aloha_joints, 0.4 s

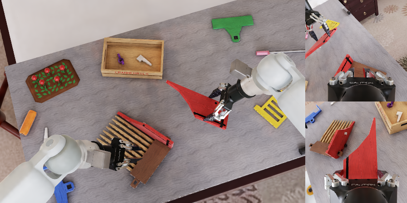R joints 20 28 -57 79 44 -40 -66, 517 -256 199, 4 54 -84, 84 -47 -27, 89. L joints -26 -40 59 -106 -32 14 52, 419 -11 235, -1 -67 -74, -88 36 -31, 25. Camera 164 15 1458, 32 -8 -95, -25 -97 0
[-0.450, -0.698, 1.031, -1.853, -0.558, 0.245, 0.906, 0.25, 0.342, 0.486, -0.989, 1.372, 0.775, -0.701, -1.159, 0.88]

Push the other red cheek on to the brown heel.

[-0.571, -0.787, 1.030, -1.857, -0.466, 0.239, 1.013, 0.25, 0.355, 0.495, -1.047, 1.369, 0.992, -0.711, -1.173, 0.48]
